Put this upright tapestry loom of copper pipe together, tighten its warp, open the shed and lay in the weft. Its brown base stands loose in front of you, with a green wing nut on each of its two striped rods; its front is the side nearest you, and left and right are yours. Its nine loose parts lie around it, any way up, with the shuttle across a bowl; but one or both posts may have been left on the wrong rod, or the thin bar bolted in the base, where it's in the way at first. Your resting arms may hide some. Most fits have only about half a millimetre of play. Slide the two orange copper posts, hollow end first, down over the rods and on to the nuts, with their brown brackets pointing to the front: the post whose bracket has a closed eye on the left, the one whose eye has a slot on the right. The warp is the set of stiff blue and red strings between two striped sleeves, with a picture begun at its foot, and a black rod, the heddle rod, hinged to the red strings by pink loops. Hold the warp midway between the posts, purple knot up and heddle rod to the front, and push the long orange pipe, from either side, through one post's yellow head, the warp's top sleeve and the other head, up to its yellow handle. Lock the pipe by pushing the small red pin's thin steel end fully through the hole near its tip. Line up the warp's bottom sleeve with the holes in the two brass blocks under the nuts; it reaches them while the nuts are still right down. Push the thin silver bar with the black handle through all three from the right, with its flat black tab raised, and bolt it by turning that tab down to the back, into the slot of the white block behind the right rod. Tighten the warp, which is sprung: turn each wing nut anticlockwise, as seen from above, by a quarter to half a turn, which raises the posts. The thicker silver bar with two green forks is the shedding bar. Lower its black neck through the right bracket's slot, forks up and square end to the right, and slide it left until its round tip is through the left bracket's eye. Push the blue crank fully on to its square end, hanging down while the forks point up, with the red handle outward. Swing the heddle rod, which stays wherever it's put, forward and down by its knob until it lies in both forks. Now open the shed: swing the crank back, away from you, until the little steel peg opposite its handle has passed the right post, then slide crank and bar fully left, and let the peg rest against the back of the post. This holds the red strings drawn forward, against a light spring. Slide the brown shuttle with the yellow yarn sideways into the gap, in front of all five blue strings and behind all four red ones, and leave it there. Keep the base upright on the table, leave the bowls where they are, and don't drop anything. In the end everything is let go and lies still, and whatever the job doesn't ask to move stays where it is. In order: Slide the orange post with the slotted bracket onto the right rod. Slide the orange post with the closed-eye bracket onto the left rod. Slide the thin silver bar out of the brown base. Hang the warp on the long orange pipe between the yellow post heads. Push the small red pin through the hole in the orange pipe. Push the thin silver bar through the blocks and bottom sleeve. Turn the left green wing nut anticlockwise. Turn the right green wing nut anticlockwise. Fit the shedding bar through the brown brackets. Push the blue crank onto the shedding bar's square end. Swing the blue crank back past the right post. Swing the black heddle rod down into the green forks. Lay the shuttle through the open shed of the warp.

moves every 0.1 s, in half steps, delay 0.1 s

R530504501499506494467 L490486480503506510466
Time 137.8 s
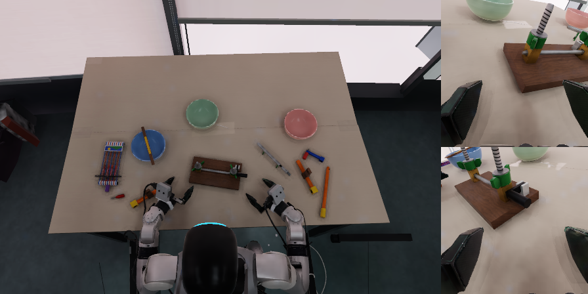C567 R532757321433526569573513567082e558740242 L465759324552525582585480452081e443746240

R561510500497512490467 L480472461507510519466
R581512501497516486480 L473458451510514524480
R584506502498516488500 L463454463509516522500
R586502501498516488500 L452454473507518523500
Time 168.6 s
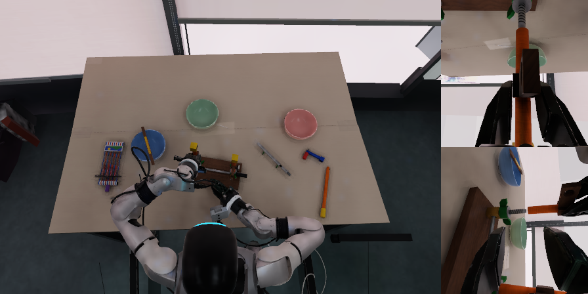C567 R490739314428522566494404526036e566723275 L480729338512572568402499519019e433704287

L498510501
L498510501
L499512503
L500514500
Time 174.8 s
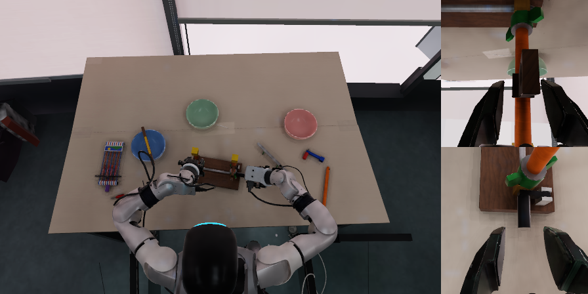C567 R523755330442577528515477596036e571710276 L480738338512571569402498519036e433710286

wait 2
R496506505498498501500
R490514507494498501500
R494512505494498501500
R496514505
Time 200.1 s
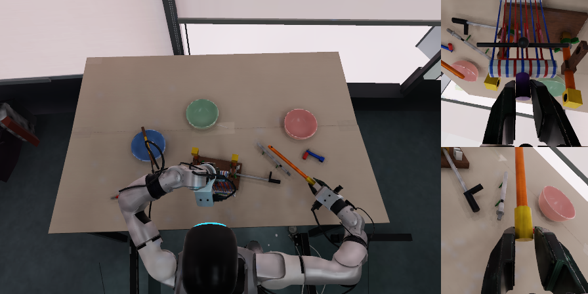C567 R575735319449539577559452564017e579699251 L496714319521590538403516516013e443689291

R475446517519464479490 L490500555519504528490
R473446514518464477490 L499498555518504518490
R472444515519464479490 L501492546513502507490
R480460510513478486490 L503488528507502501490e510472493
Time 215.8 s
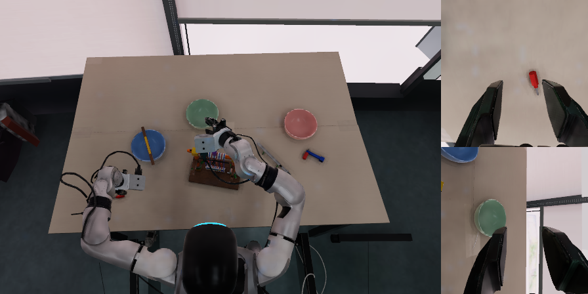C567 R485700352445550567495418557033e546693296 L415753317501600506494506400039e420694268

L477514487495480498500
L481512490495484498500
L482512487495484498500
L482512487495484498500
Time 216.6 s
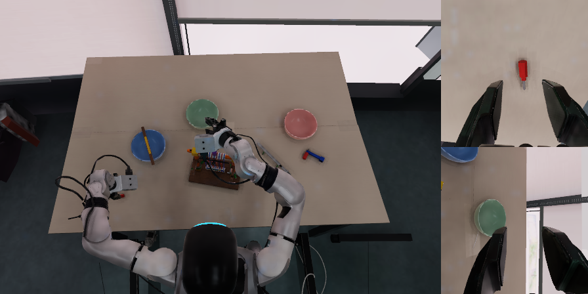C567 R485700352445550567495418557033e546693296 L408757314502600502513501401039e420696269

L489508492497490499500
L492504493497494499500
L494502492
L494502492
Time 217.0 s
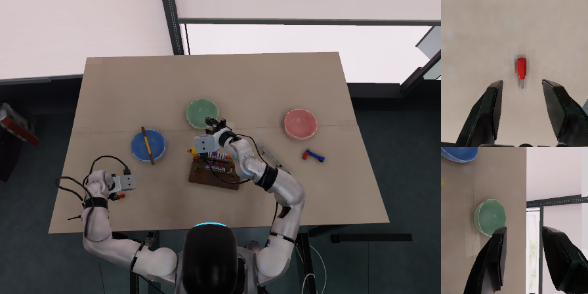C567 R485700352445550567495418557033e546693296 L407758313502600501517501401039e420697269

L494502492
L496504493
L496502493
L498502496
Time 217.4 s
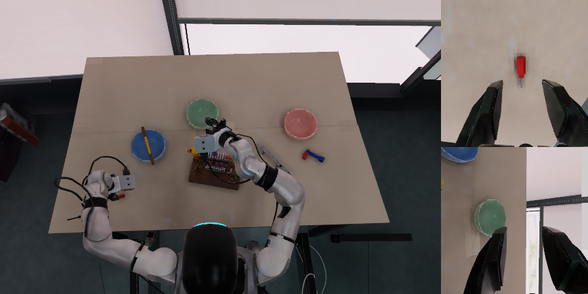C567 R485700352445550567495418557033e546693296 L407758313502600501518500402039e420697269

hold
hold
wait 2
L500518500500498500485
L500530500500496500485
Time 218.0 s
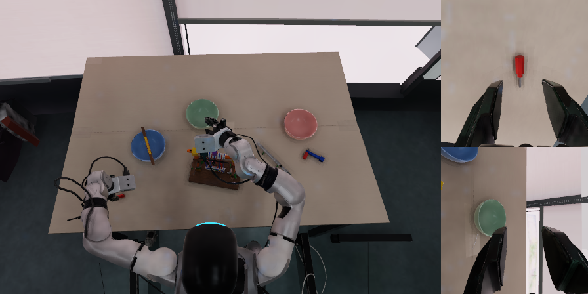C567 R485700352445550567495418557033e546693296 L407758312502600500518500402035e420697269

L501530502500496500492
L500524504
L497522504
L499520503503498501500
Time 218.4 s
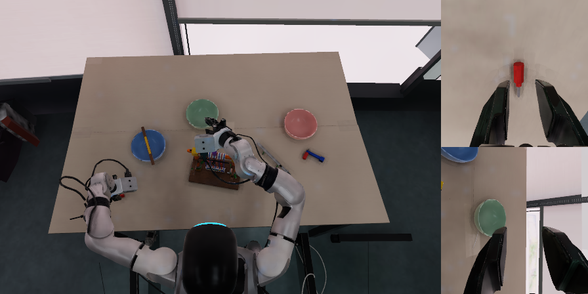C567 R485700352445550567495418557033e546693296 L407764312502600499520499402025e421699271

L499514503
L501514502
L501516502
L499516503
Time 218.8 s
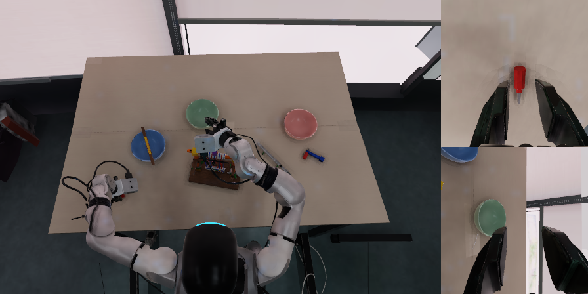C567 R485700352445550567495418557033e546693296 L407767312502600500521499402025e421700271

L499512503
L499508503500500500475
L499502503500500500475
L498500501500500500489
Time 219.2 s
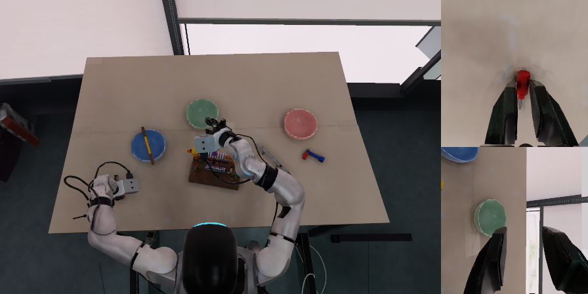C567 R485700352445550567495418557033e546693296 L407769312502600500521499402011e421701272

L500500500500500500489
L500500500500500500489
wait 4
L500470500
L499440498
L526428507506500486490
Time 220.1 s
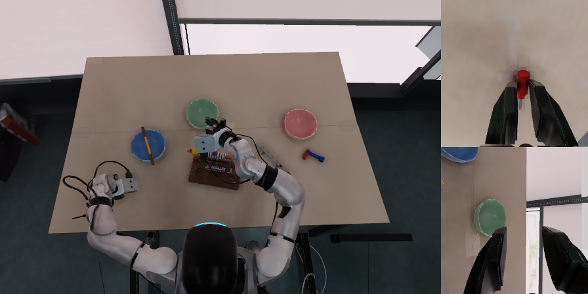C567 R485700352445550567495418557033e546693296 L407767312502600500521499402011e421701272

L548432516509498473490
L570442527514498461490
L577446532518496457490
L576448530519496454490
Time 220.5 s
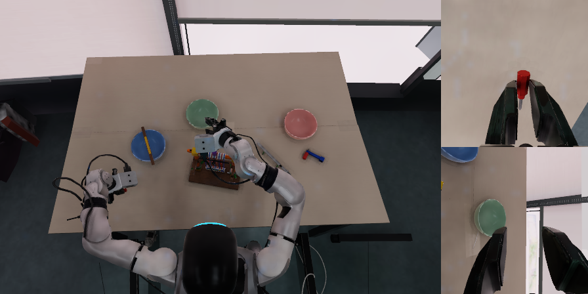C567 R485700352445550567495418557033e546693296 L412756315514599504523501403011e420696269

L578446534519496454490
L579444536519498454490
L578442534521498453490
L577438532519496454490
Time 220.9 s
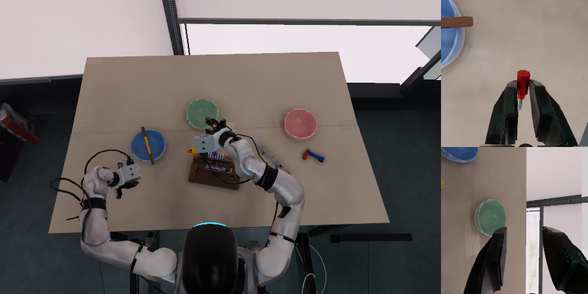C567 R485700352445550567495418557033e546693296 L426747320542589516527504404011e420695268

L577436532519498454490
L575434531516498453490
L573430532518500452490
L574430530516500452490
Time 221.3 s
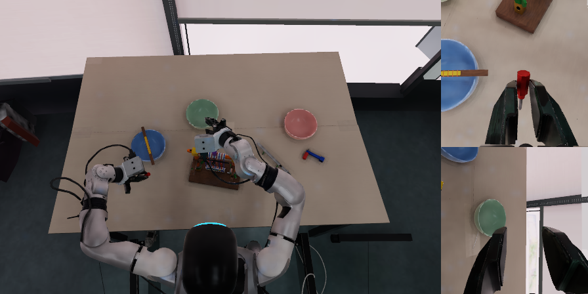C567 R485700352445550567495418557033e546693296 L438738325563573525531505405011e420695267

L573428528516502452490
L573426528516502452490
L572424526514502452490
L574422525513502451490
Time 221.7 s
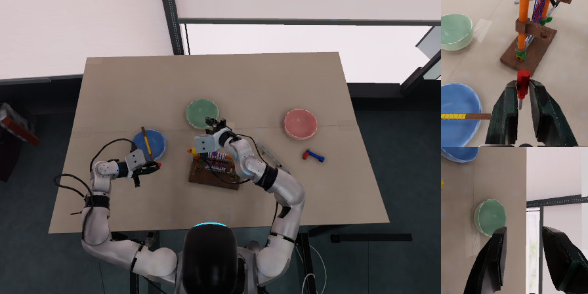C567 R485700352445550567495418557033e546693296 L450727329580552530533503406011e421695269

L574422525513502451490
L576420526513502451490
L578418525516500452490
L568428523514500457490e506520517
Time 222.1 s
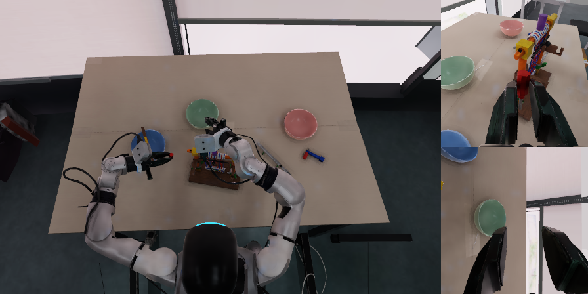C567 R485700352445550567495418557033e546693296 L462716334591526532534499406011e422697272

L555444519510500468490e506520515
L541450515510500475490
L535452511510500481490
L529464508507500483490
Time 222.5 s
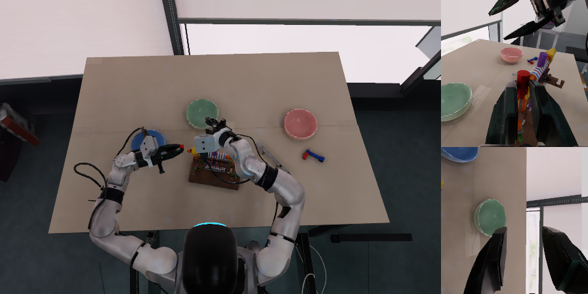C567 R485700352445550567495418557033e546693296 L470710338593509535535496406011e423699275

L525470505506500486490
L519474502506502490490
L513484500507502492490
L511492499506502495490
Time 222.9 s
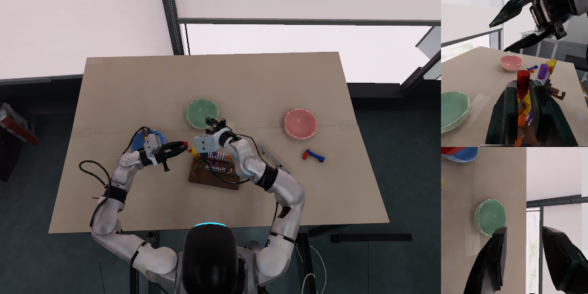C567 R485700352445550567495418557033e546693296 L473708339594503535535495407011e424700276

L509496500506502495490
L511496499506502495490
L509492500506502495490
L506488499505502497490
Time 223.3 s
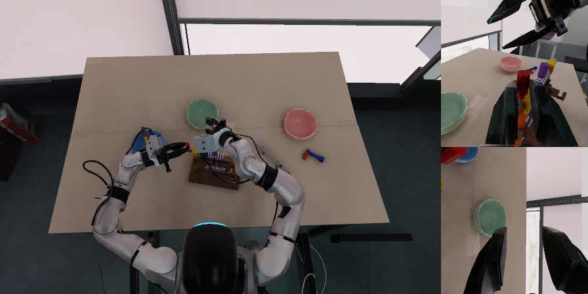C567 R485700352445550567495418557033e546693296 L474710339594501535535495406011e424702276

L506488499
L504488498
L505488497
L505488497
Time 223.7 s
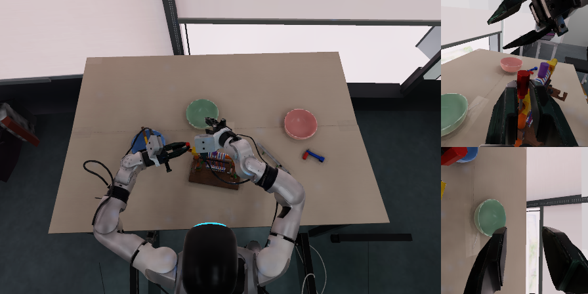C567 R485700352445550567495418557033e546693296 L474710339594501535535496406011e424702276

L505488497
L504490498
L502494499
L500496500
hold
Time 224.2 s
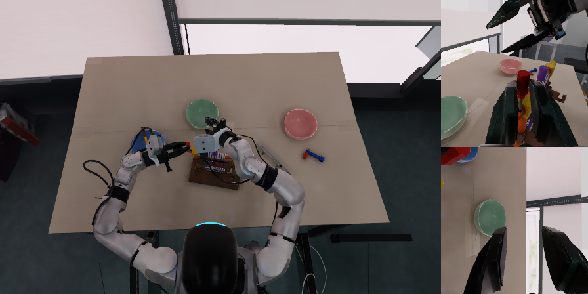C567 R485700352445550567495418557033e546693296 L475708339594499535534497406011e424702276

hold
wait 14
L503500501502496499490
L505500502503494501490
L504498500
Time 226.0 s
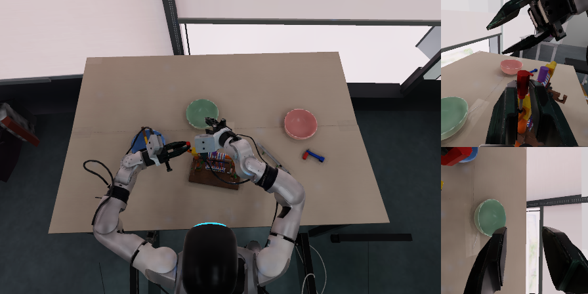C567 R485700352445550567495418557033e546693296 L475708339594499535535497406011e424702276

hold
hold
hold
hold
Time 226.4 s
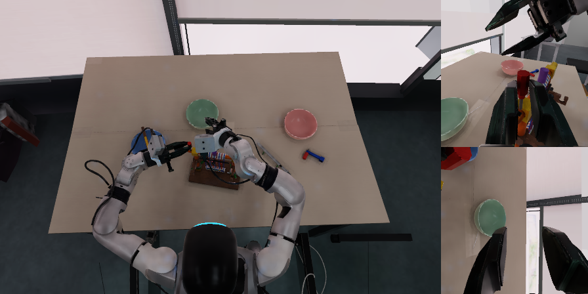C567 R485700352445550567495418557033e546693296 L476708339593499536536498407011e424702276

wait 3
L500502500
L499504498
L499506498
L500506500
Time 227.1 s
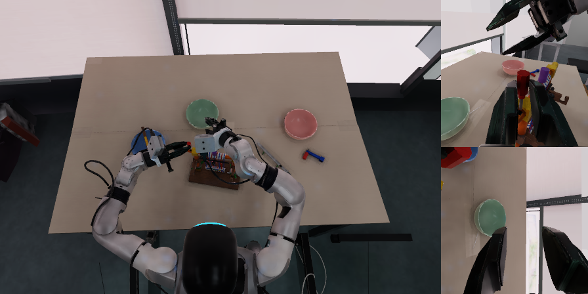C567 R485700352445550567495418557033e546693296 L475708339593499537537498407011e423702276

L500506500
L500508500
L502510499
L503510501
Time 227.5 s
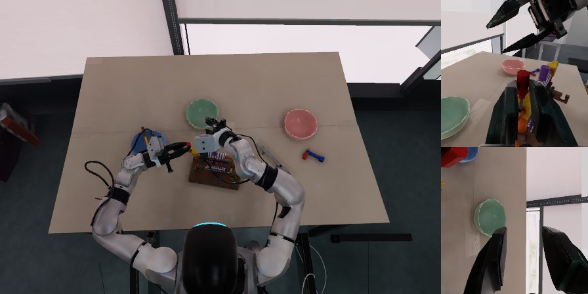C567 R485700352445550567495418557033e546693296 L475709339593499537537498407011e423702276

L503510501
L503512501
L501516502
L501520502
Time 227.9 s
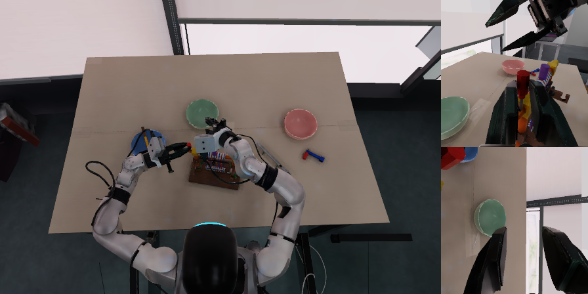C567 R485700352445550567495418557033e546693296 L475709339593498537537499407011e423703276

L501524502
L500530500
L502534499494500501490
L500500500500500500490
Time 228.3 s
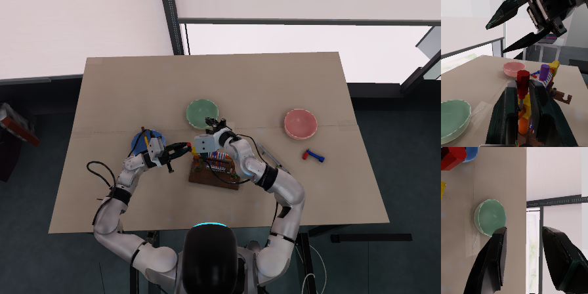C567 R485700352445550567495418557033e546693296 L475709339593496537537501407011e424703276

L500500500500500500490
L500492500
L500494500
hold
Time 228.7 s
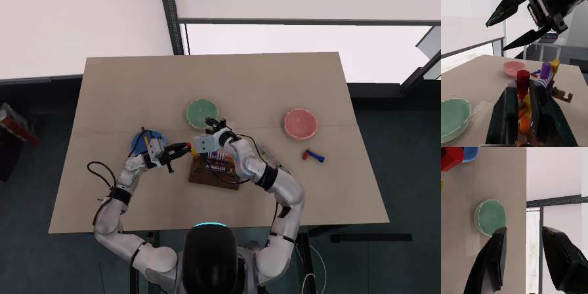C567 R485700352445550567495418557033e546693296 L475710339593496537537501407011e424704276

hold
hold
L500498500496500502490
L502498499491500505490
L502502499493500504490
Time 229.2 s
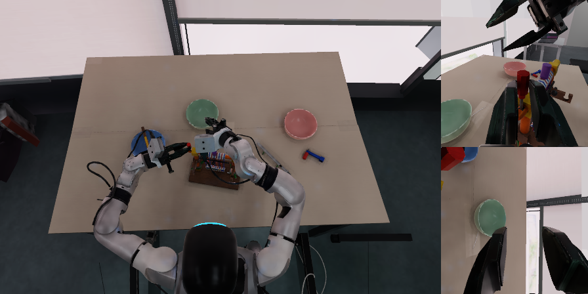C567 R485700352445550567495418557033e546693296 L475710339593497537537501407011e424704276

L502508499
L501514502
L501516502
L501518502
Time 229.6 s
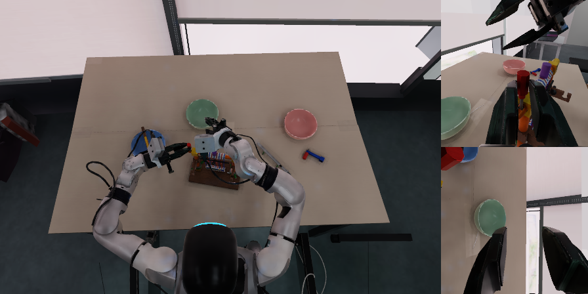C567 R485700352445550567495418557033e546693296 L475710339593498537537500407011e423703276

L501518502
L503520501
L502520499
L502516499
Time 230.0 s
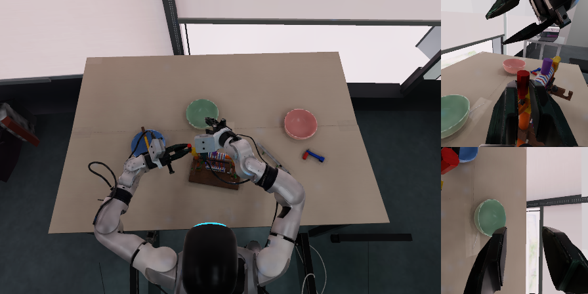C567 R485700352445550567495418557033e546693296 L475713339593498537537499407011e424704276

L500510500
L503506501
L502506499
L502506499
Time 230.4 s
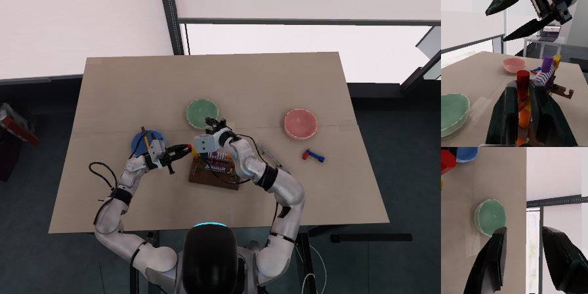C567 R485700352445550567495418557033e546693296 L475713339593498537537499407011e424705276

L502506499
L502506499
hold
hold
hold
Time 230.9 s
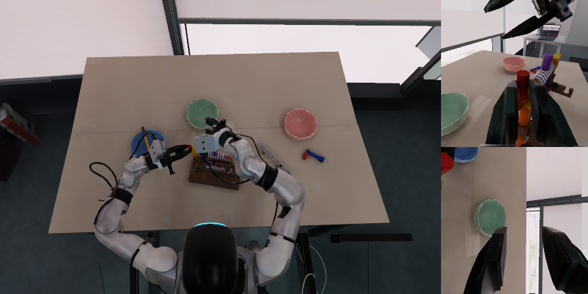C567 R485700352445550567495418557033e547694296 L476714339593499537537499407011e424705276

hold
R523516510498502501505 L500500500499500498518
R549530520497504504505 L500500500499500498518
R559538523497504504500 L500500500498500501513
R558536522498504505500 L486504494501498502540
R557536520498502505500 L473510487503496501540
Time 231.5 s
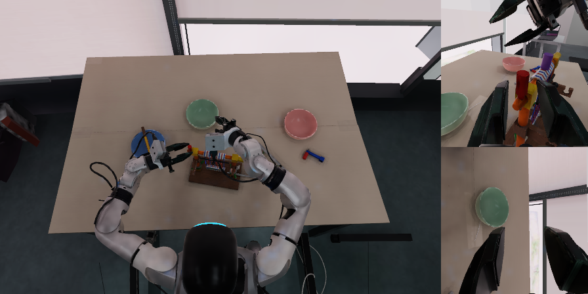C567 R493705355447551568497419558038e551696295 L476714339593499537537499407027e424705276

R557536520498502505500 L466512482504494503539
R558536517497500506500 L493526481508488503520
R561536514497500506500 L518540482513482504508
R561534514497500508500 L533550481514480506500
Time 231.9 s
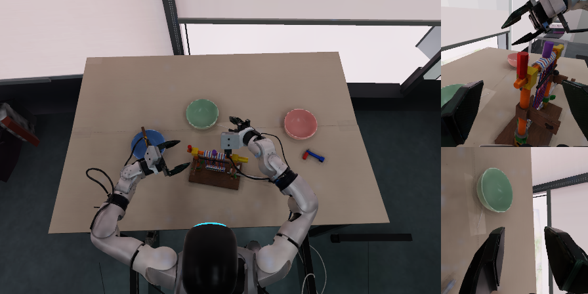C567 R506713359448551569500420560038e557701291 L472719337590500543543502410079e422705272

R562534506497500508500 L531544486517478507500
R563534499497498508500 L528544490516476505500
R563532495497498508500 L528544490514478506500
R555536485499498507500 L525544492512476505500
